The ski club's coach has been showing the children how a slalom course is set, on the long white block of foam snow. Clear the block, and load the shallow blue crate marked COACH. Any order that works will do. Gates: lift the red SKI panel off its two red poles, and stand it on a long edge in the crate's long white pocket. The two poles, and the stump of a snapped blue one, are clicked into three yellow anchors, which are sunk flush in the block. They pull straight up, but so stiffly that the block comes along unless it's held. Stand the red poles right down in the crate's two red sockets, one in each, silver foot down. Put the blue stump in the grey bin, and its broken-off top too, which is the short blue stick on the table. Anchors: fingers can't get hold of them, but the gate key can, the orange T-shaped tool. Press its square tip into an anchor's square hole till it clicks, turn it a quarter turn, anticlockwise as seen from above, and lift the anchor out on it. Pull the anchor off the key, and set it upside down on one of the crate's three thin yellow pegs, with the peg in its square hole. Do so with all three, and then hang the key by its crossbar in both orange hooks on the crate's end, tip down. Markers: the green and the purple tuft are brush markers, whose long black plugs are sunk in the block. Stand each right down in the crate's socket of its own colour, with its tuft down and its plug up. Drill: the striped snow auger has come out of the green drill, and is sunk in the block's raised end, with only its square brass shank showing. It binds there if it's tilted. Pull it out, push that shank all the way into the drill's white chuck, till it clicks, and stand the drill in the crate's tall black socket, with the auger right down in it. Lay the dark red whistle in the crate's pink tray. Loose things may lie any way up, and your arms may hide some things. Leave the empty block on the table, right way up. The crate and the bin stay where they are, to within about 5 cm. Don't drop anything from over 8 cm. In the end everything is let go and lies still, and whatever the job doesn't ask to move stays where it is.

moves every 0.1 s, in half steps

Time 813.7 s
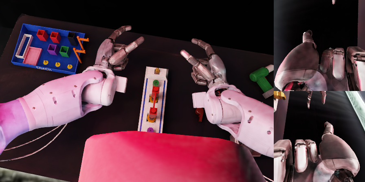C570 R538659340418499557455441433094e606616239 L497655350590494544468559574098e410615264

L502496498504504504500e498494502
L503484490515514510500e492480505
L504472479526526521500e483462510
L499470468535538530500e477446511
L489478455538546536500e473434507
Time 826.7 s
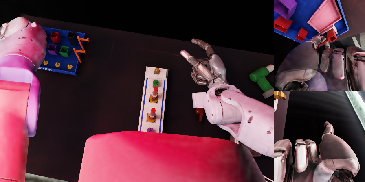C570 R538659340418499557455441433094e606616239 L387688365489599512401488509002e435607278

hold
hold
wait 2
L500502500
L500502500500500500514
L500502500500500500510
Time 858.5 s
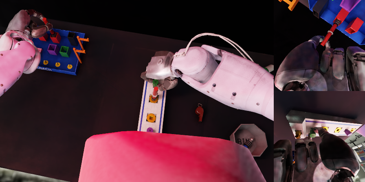C570 R513681321499600501572501430016e585597262 L418669376543572555421500561010e398607259

L500520500
L502518500
L502510500
L500504500500500502514
L500502500500500502512
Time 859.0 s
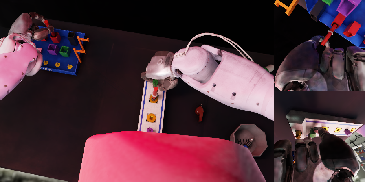C570 R513681321499600501572501430016e585597262 L418672376542572555421499561013e399608259

L500500500500500500508
hold
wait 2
L500472500
L500444500
L496444502500498500516
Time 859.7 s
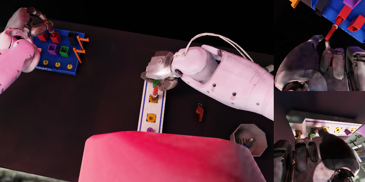C570 R513681321499600501572501430016e585597262 L419665376543572555421500561021e397605258

L496456500500500500516
L498476500500500502508
L498492500
hold
hold
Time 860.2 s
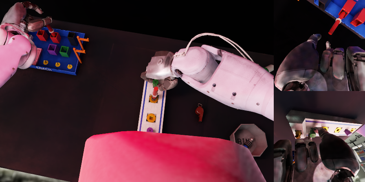C570 R513681321500600501572501430016e586597262 L419660376542572555421499561031e395603257

hold
hold
R500480500
R500458498500502500490
R500434500
R500422502
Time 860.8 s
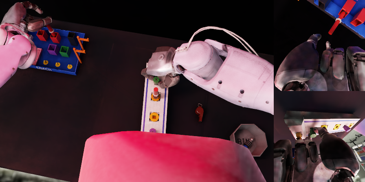C570 R513672321500600501571500430016e588592262 L419660376542572555421499561031e395603257

R500418502
R500418500
R498452500
R498486502
hold
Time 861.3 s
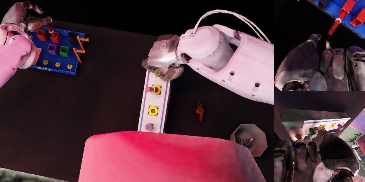C570 R513660321500600501571501430016e591586260 L419660376542572555421499561031e395603257

hold
hold
hold
hold
hold
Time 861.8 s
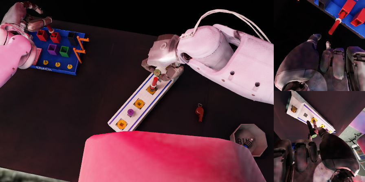C570 R513660321500600501571501430016e591586260 L419660376542572555421499561031e395603257

hold
hold
hold
hold
hold
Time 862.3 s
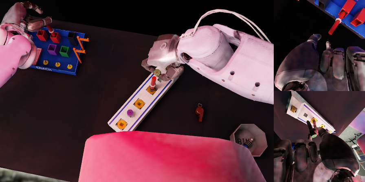C570 R513660321500600501571501430016e591587260 L419660376542572555421499561032e395603257

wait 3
R488496499499502508490e502508500
R456482505493506533490e504528498
R427460516489514564490e505554493
R427434534489522584490e509572487
R454418557490530592490e508580481
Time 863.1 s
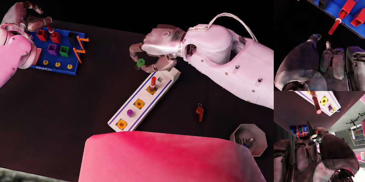C570 R499647327449586498553529421016e592598258 L419660376542572555421499561032e395603257

R496414577494538591490e507580475
R537426583497542581490e507572471
R558450572498538561490e505556473
R545476545500526534490e504534483
R520494516499510512490e501512494
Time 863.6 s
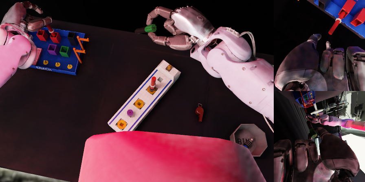C570 R507633344413547518506545411016e593613253 L419660376542572555421499561032e395603257

R504500504
hold
hold
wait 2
L528492497499508488500e500502498
L587468491498524462500e497506494
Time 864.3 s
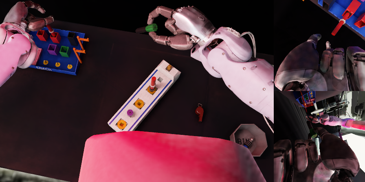C570 R508633344413547518506545411016e593613253 L424658375551568553424506565032e395603257

L627438482498538444500e495510490
L603436483501532454500e497508492
L541470492502512480500e498504496
L508496497
hold
